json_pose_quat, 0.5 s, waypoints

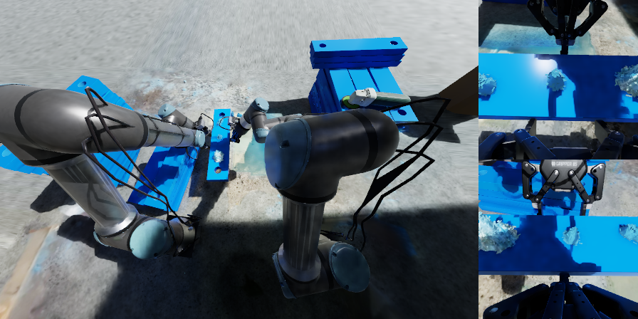R 536 131 183, -8 49 -87, 99 11 -3, 0. L 519 264 167, 1 -49 -87, -99 -11 5, 88. Camera 73 -3 940, 41 9 -91, 11 -99 -5
{"right": {"position": [0.536, 0.131, 0.183], "rotation": [0.203, -0.648, -0.716, -0.160], "gripper": 0.000}, "left": {"position": [0.519, 0.264, 0.167], "rotation": [0.186, 0.725, -0.640, 0.174], "gripper": 0.088}}

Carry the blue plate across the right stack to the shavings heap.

{"right": {"position": [0.553, 0.139, 0.199], "rotation": [0.264, -0.657, -0.698, -0.105]}, "left": {"position": [0.537, 0.264, 0.187], "rotation": [0.245, 0.734, -0.621, 0.122]}}
